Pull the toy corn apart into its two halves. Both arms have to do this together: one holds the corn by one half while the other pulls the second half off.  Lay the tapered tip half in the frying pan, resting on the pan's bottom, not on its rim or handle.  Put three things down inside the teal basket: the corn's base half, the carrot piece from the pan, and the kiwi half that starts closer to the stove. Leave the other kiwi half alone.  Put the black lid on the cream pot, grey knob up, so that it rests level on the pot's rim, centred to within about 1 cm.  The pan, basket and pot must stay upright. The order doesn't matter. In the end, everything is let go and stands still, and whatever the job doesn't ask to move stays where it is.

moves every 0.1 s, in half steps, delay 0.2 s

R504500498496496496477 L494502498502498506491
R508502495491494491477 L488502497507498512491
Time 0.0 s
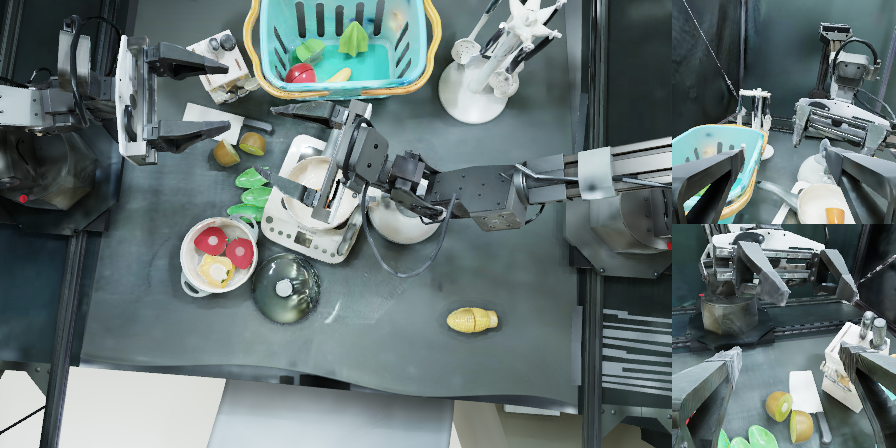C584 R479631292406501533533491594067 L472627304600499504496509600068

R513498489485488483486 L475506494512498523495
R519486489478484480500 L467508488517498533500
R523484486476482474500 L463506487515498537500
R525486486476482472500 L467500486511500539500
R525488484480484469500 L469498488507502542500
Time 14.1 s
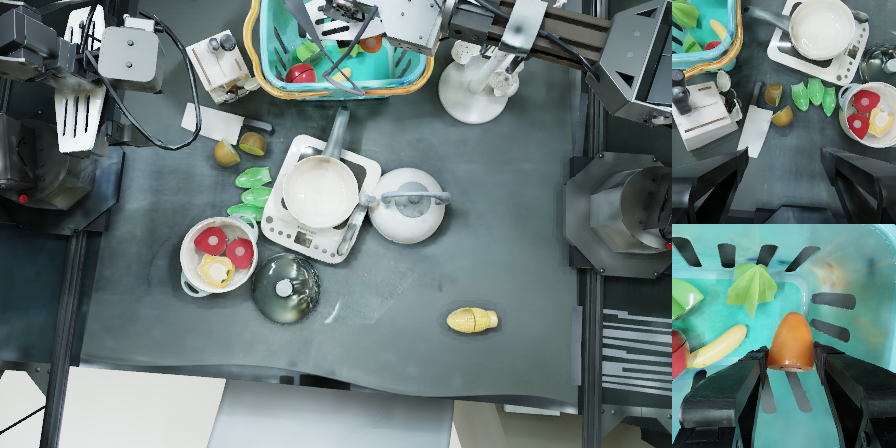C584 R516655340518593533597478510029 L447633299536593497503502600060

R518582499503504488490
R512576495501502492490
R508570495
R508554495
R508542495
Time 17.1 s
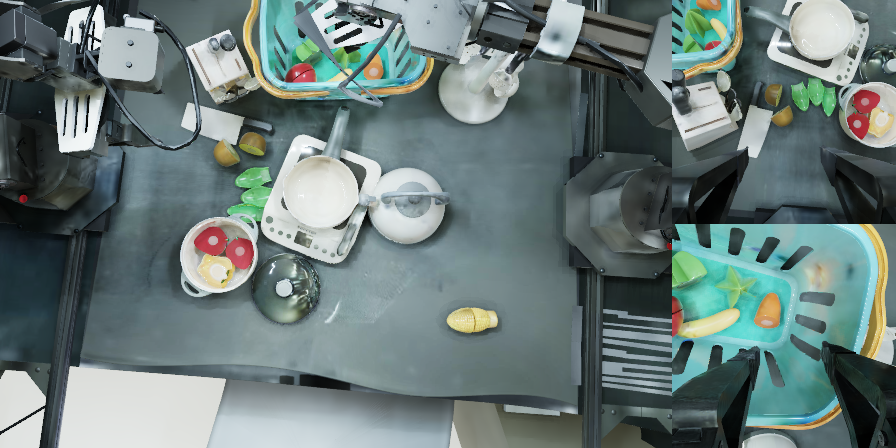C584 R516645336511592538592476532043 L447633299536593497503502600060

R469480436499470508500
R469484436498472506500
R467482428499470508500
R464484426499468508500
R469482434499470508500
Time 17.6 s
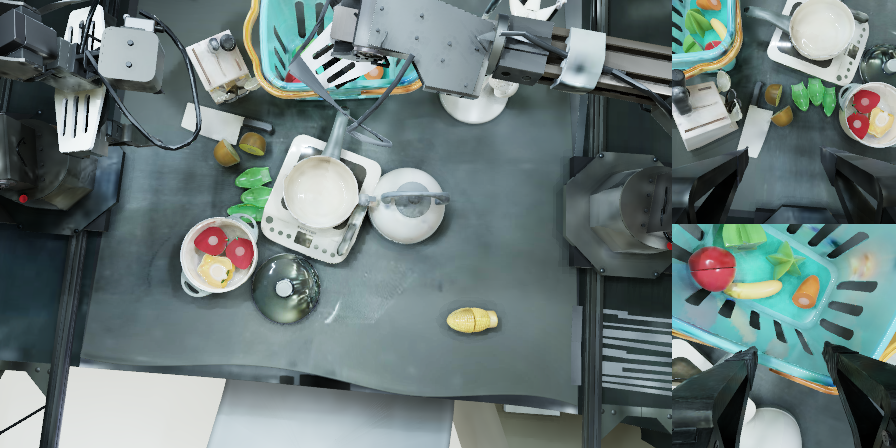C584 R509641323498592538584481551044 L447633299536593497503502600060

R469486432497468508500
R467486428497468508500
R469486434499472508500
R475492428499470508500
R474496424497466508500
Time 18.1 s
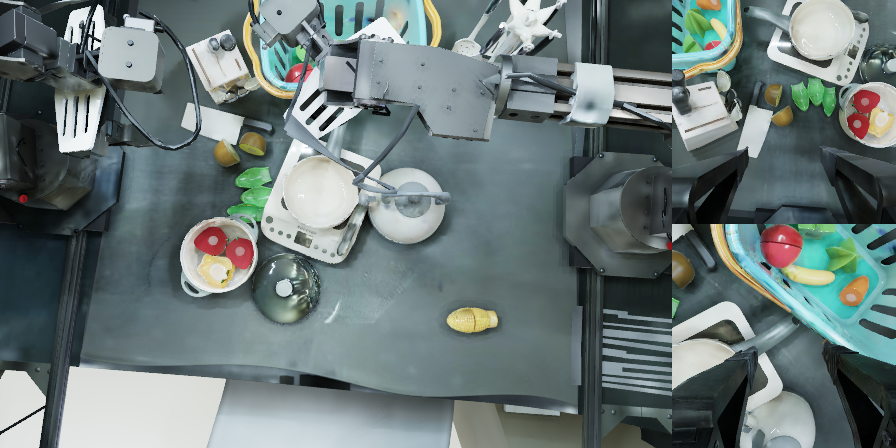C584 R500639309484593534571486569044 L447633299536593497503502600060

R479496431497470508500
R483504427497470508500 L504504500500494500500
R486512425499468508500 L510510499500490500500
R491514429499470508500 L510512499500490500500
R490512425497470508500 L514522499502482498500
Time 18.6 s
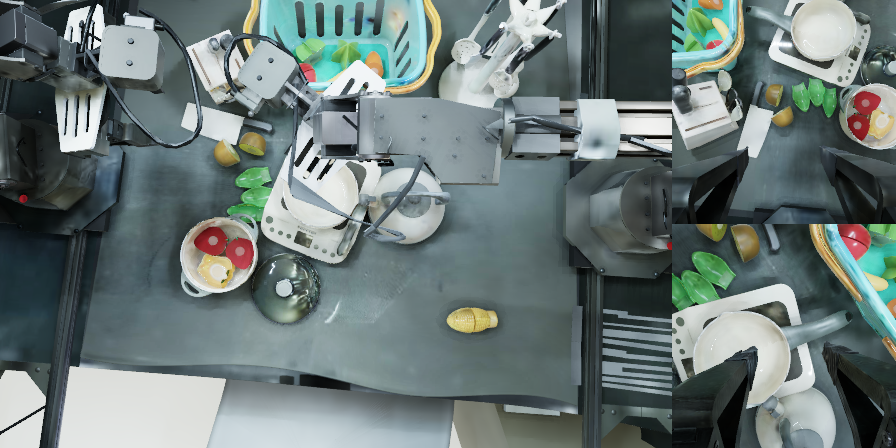C584 R494641294473592528554491584044 L448633300537593498500502600060

R490516423497468508500 L518530503502474498500
R491514429497470508500 L518532501504476498500
R490514425497470508500 L520534502504474498500
R488516421497468508500 L522534502504472498500
R491512429499472508500 L518532503504476498500
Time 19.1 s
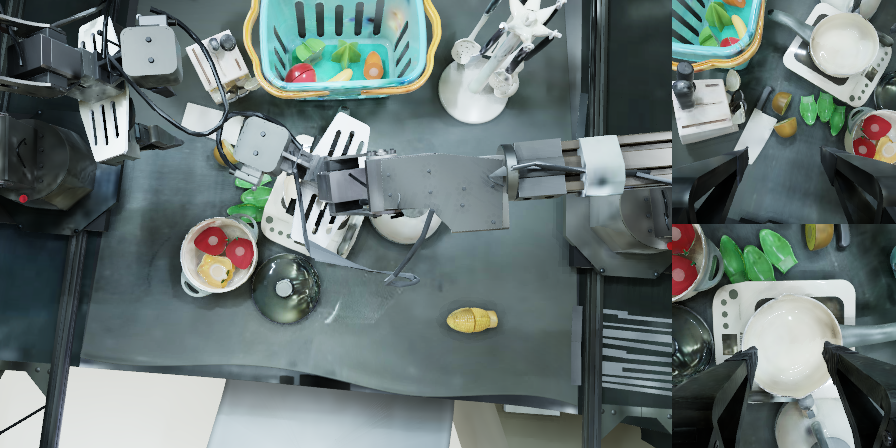C584 R491646279462591519534495594044 L452637300539592505482502598060

R492516424499470508500 L518534503506476498500
R492522420497468508500 L520536504504472498500
R493526428496470506500 L518532505504476498500
R495532428496470504500 L518532505506474496500
R497542432498470504500 L518532505506472496500
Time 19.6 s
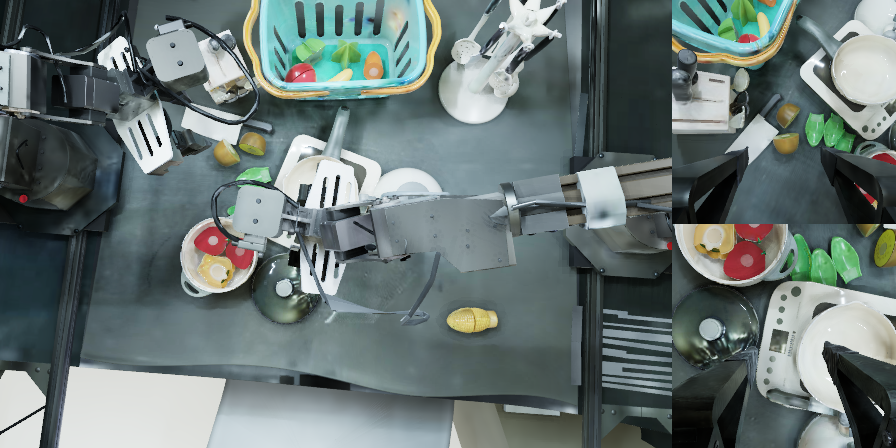C584 R488648263453588508513497599044 L457644301539591515459502591060

R497542436498474502500 L518530501506476498500
R501530456498484500500 L508520501504488500500
R503530466498486500500 L508518503504488500500
R506530469498486500500 L512520503504482498500
R506532467498486500500 L512522503504482498500
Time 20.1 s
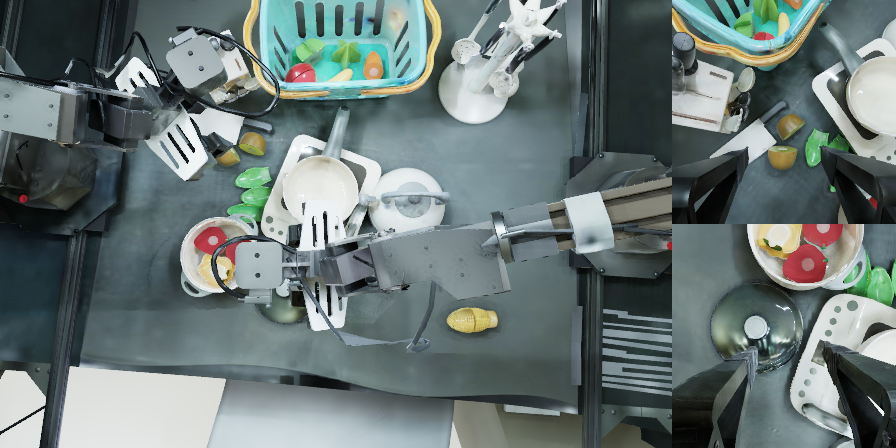C584 R486653252448586499495498600044 L462649301537590524442502582060

R506530467498488500500 L512516501504486498500
R506524475498490498500 L508508501504492498500
R507520483500492498500 L508504501504492498500
R507518485 L510504501502490496500
R509520483500494498500 L512506499502490496500
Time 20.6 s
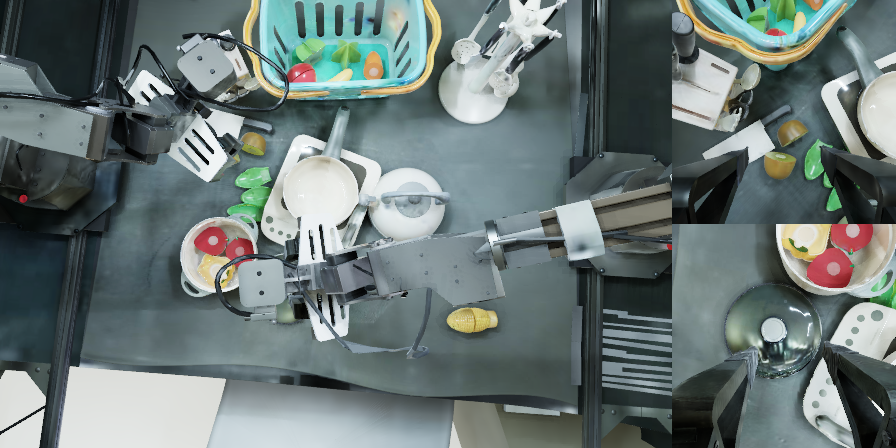C584 R485656247447585494487499599044 L464654302534589530432501574060

R509518483500494498500 L512506499504490496500
R507516487 L514502499504492496500
R509516489 L512500499502494498500
R507512491 L508496501
R507512491 L504494500
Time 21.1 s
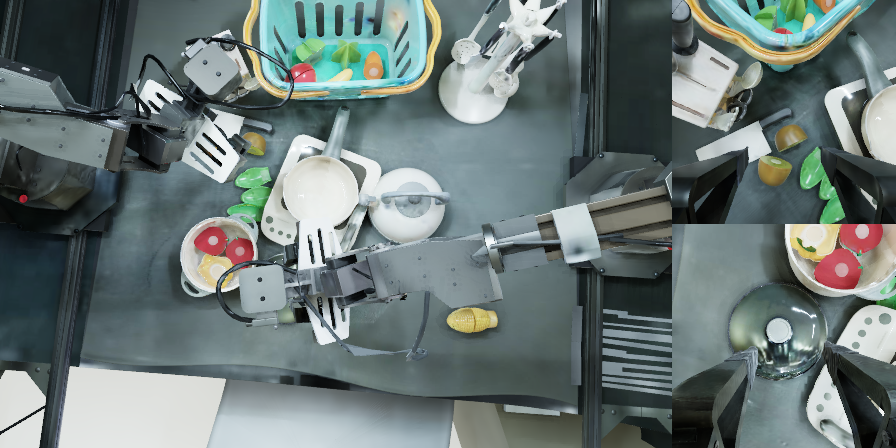C584 R485657246447584493485499599044 L466656302532588534426501567060

R507512491 L502496500
R507512491 L502494500
R509512491 L502494500
R509512491 L502492500
R509512491 L502494500
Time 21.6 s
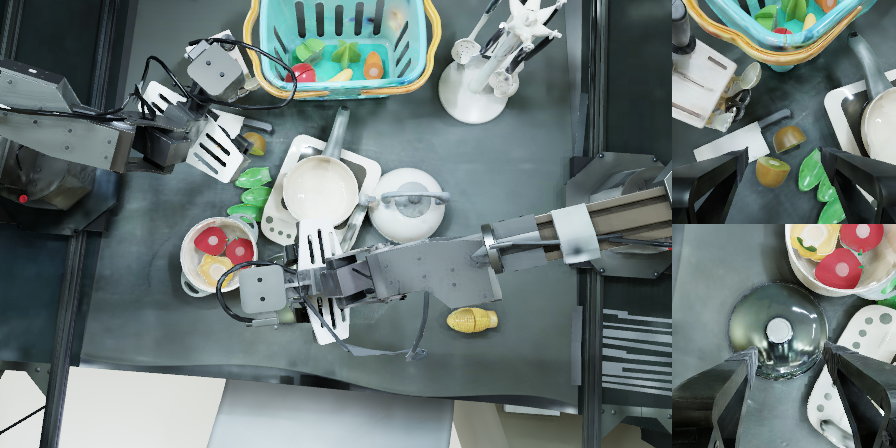C584 R485658246447585493485499599044 L466657302532589534425501567060

R508510493 L502494500
R508512493 L502494500
R506508494 L502492500
R506508496 L504492500
R506508496 L502494500
R506508496 L502494500
R506508496 L502494500
R504506496 L502494500
R504506496 L502494500
R504506498 L502494500
R502504498 L502494500
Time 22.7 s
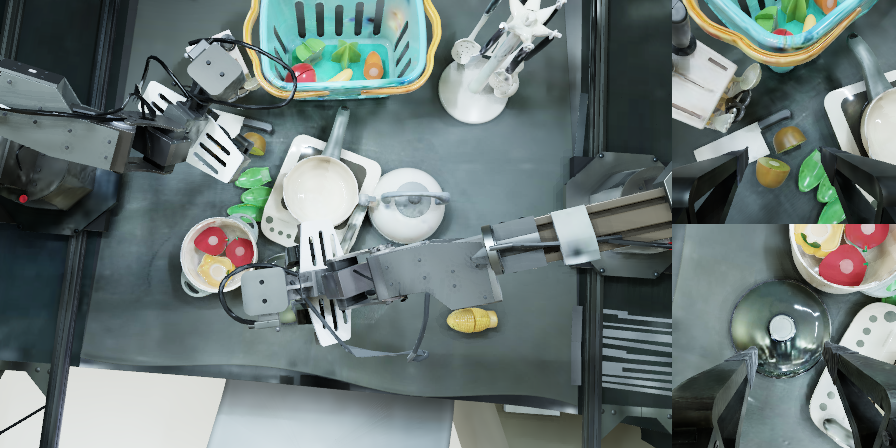C584 R486658245448585492484499599044 L466656303532588534425501567060

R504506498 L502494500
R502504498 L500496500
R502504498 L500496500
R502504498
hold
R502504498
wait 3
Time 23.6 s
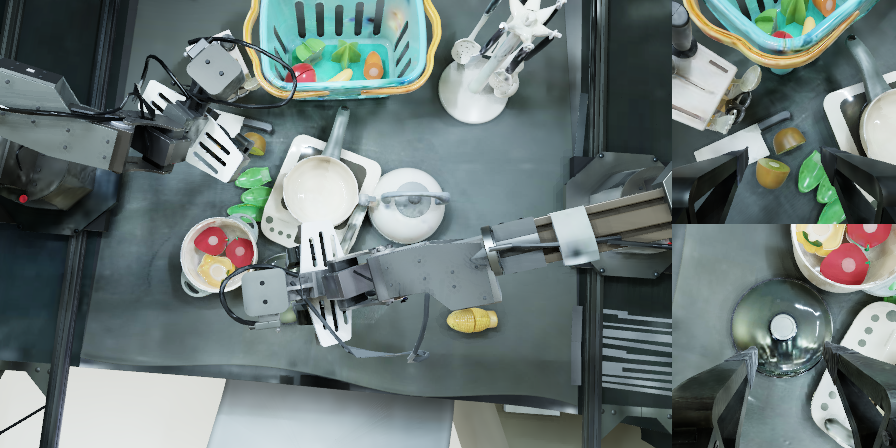C584 R486659245448585492484499599044 L466656303533588534426501567060

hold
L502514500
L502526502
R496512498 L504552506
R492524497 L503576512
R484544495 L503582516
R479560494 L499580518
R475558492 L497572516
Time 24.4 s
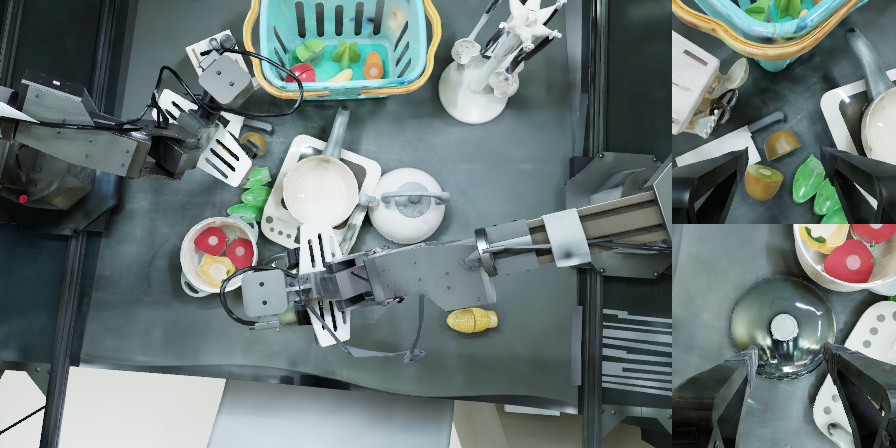C584 R486662245449585492484499599045 L469663303535587534426503567060

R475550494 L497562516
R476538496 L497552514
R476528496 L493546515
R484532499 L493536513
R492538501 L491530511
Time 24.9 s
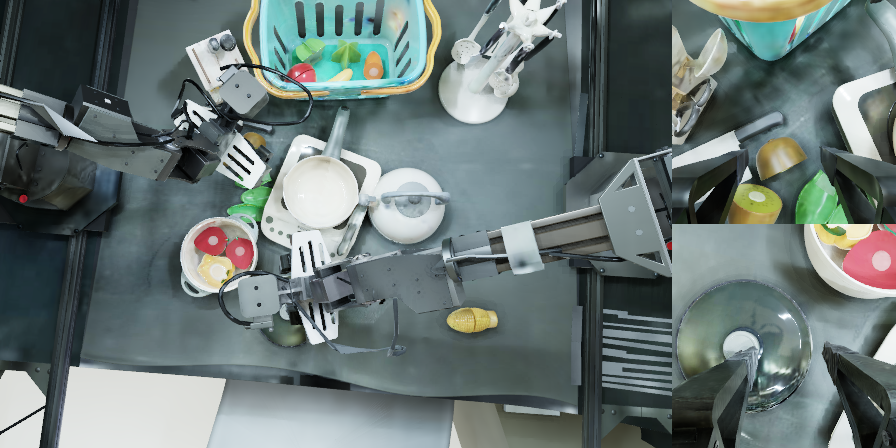C584 R482673243448585492483499599045 L471676304535587534426503567060

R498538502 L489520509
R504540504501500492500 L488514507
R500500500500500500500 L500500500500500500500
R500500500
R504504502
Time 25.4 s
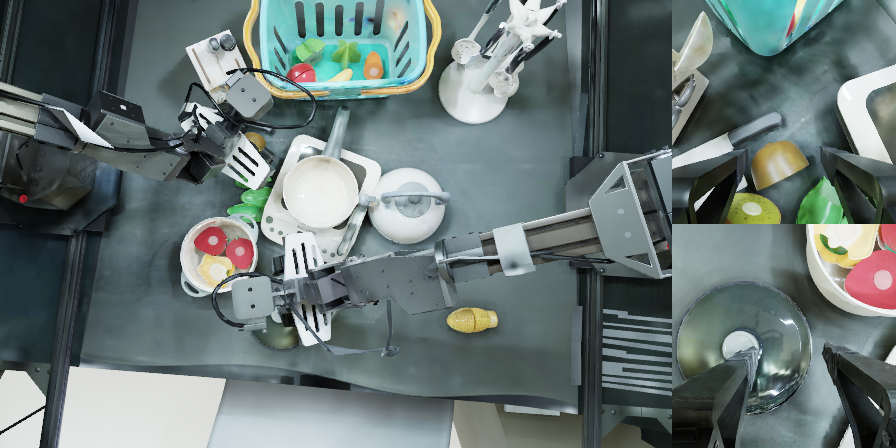C584 R479673242446583491483500599045 L472679305535587534427503568060

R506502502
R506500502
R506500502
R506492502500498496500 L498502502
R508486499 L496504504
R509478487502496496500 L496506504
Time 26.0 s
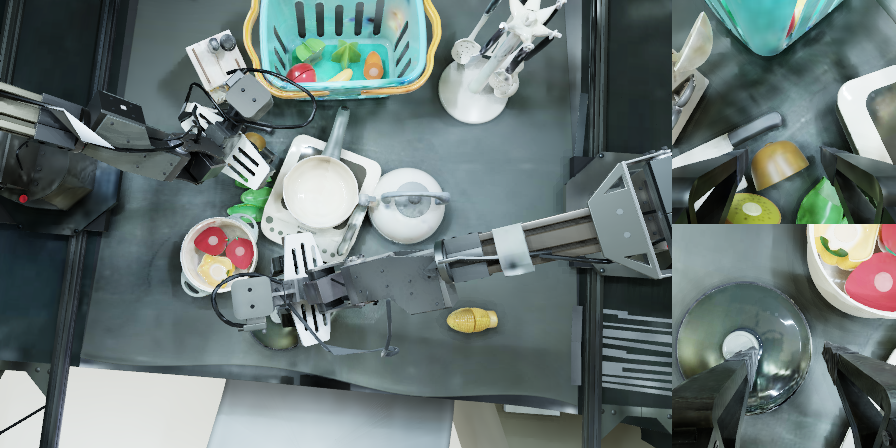C584 R479673242445583491483500599045 L472679305535587534427503568060

R506472477502496496500 L494506502
R502466472 L492508505
R498464468498494502500 L492508505500498502460
R494464476 L490508505500500504460
R491462483498498504500 L488508503500500504460
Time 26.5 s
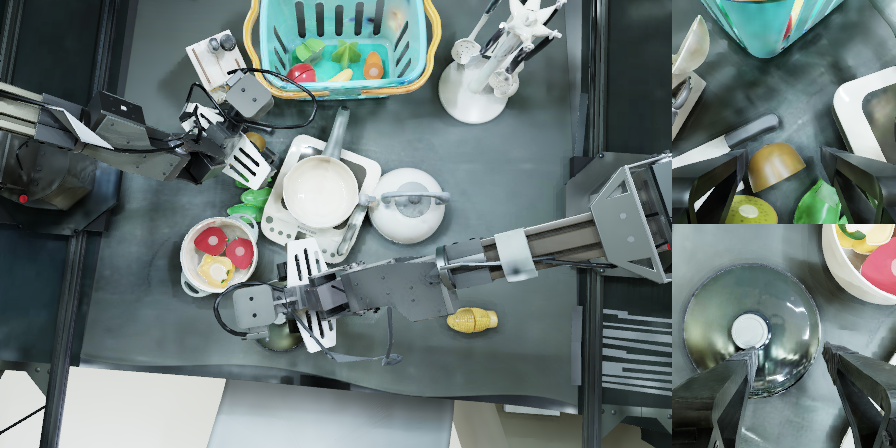C584 R482674240451587491480499598045 L473679305536587534427504568053

R489462483 L490508503500498504460
R489462485 L490508505500498504460
R491466483498498506500 L492508503500500502460
R491466485 L490508503
R489466491 L490508505
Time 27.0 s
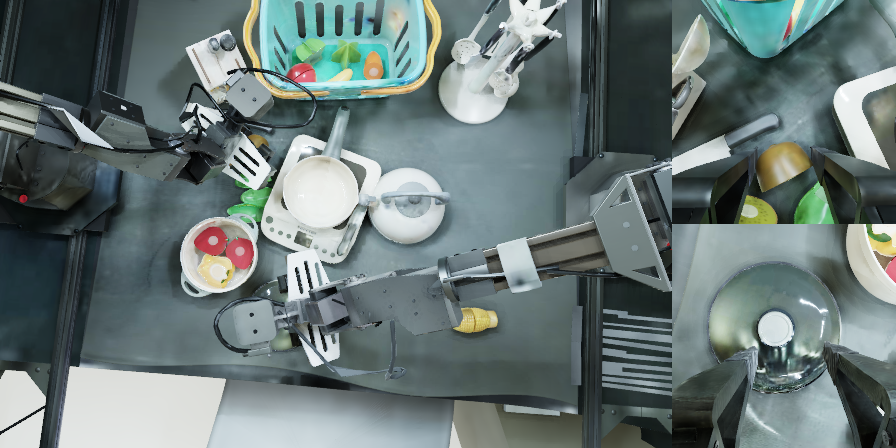C584 R483673236452587489478500597045 L473679305536587534427504568044

R487468493 L488508505
R486468499 L488508505
R488468499 L488508505
R488468499 L488508505
R486468501 L488508505
R488468499 L488508505
R488468499 L488508505
R488468497 L488508505
R488470499 L490506505
R488468499 L490508505
R488468497 L490508505
R488468497 L490506503
R488470499 L490506503
R488468499 L490506505
R490470501 L490506503
R492480499 L490506503
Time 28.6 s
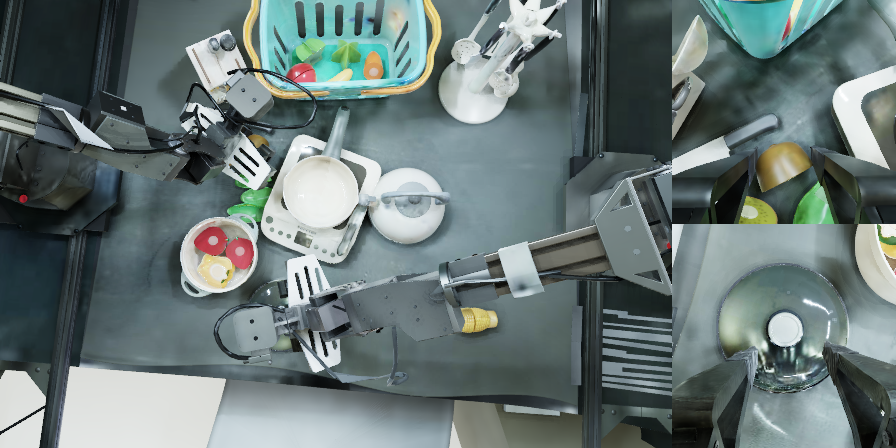C584 R483672234452587489477500597045 L473679305537587534427504568044

R494482500 L490508505
R494484498 L490506503
R494486500 L490506503
R494486498 L490506505
R494484500 L490508505
R494486500 L490506503
R496486498 L490506505
R496486498 L490508505
R492494499 L494500504
R490502497 L499490508
R486514495500500502500 L507464512
R488528495 L517436515
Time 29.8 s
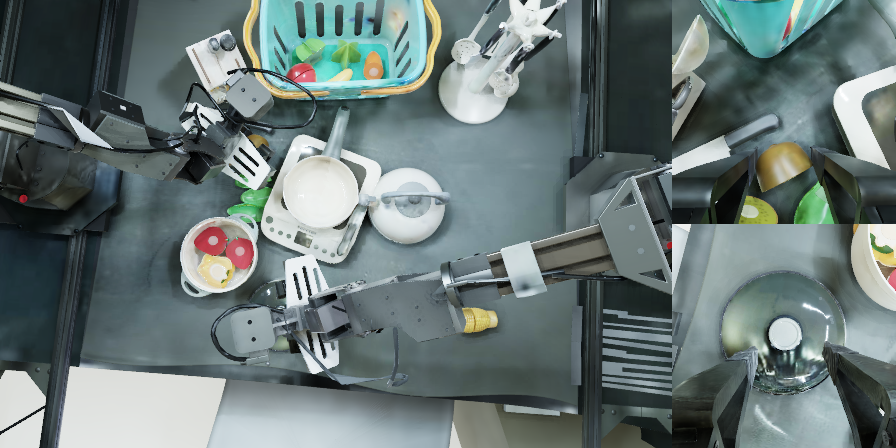C584 R482670234451586489477500597045 L473679305536587533427504568044

R492528495 L519442511
R492528497 L515438507498496498490
R490528499 L516428505498496500490
R492528499 L514428505
R494524500 L512424501500492500490
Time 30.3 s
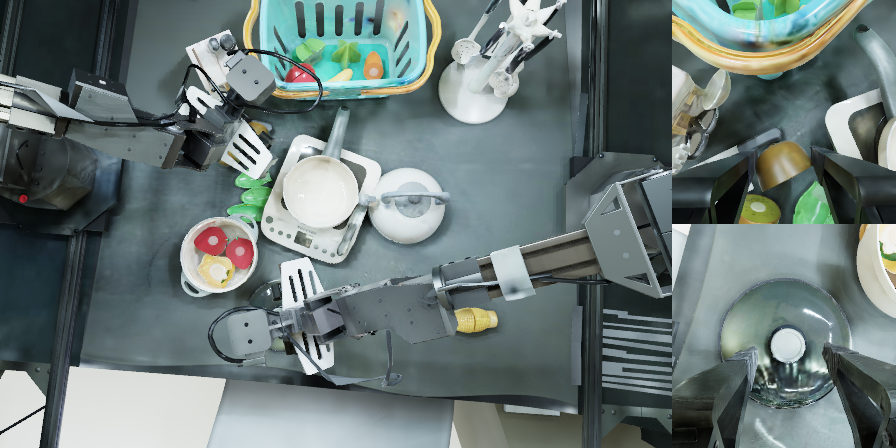C584 R480673233450586489477499597045 L474668307534588534427502568044

R494522500 L512418497500490502490
R494522500 L512418495500490502490
R494520500 L518416493498488504490
R494516500 L519414493498484506490
R496514502 L518426495500484506490
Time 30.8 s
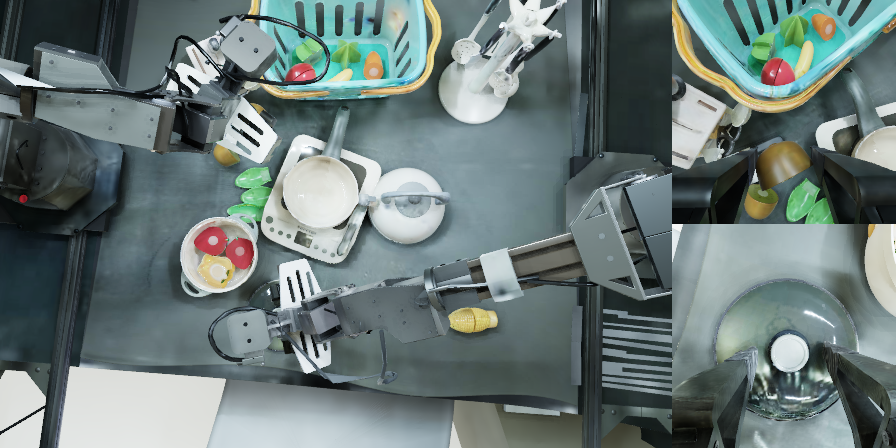C584 R479677233450586489477499597045 L476652308529588537422500562044

R496512502 L527442512501482508490
R498512502 L540448529499480510490
R498510502500500498460 L546468551499478510490
R498510502500500498460 L547484567501476508490
R500512504500500498469 L545496565501480508490
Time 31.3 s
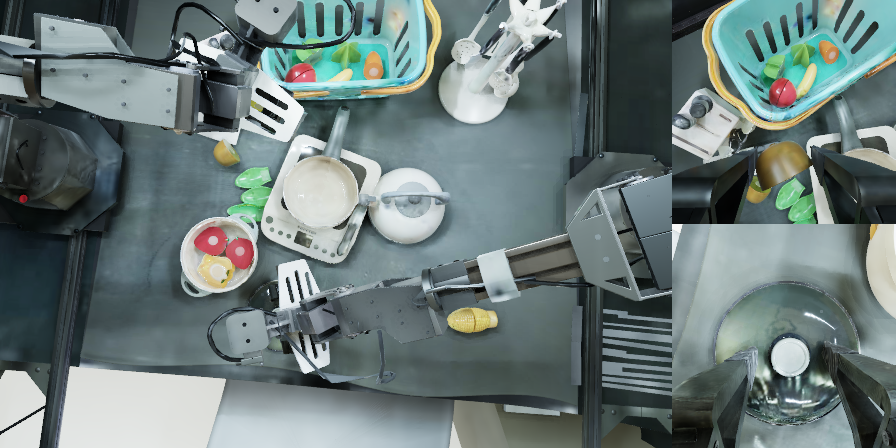C584 R479677232450586489477499597038 L481639310517590540414495550044

R500514504500500498476 L547498565501482508490
R500514504500500498476 L547500567501482508490
R500514504500500498476 L547498569500482506490
R500512506 L547500571500482506490
R500514506 L547498571500482506490
